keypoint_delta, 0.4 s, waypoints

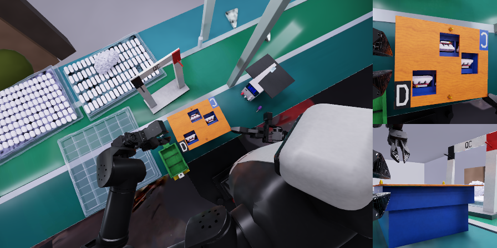R 254 814 128, -99 0 16, 0 100 0, 19. L -90 705 83, 48 85 22, 43 0 -90, 19. Camera 927, 0 98 19, 100 0 0

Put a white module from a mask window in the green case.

R520499497499496501499505501 L500500500498500504502500496
